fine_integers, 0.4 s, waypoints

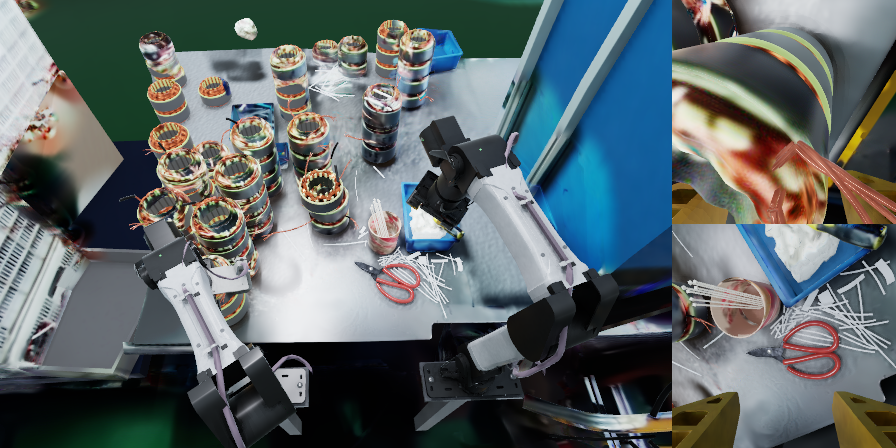R 279 -146 259, 31 6 -95, -56 -79 -23, 46. L 160 328 156, 22 9 -97, -94 -26 -23, 55. Camera -183 48 898, 57 0 -82, -3 -100 -3
27932,-14555,25896,-28032,9369,-4123,4604,16023,32786,15551,-23391,17649,-1748,5504

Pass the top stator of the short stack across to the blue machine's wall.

27920,-14562,25901,-28033,9371,-4122,4610,16197,32344,15575,-23392,17749,-2106,0
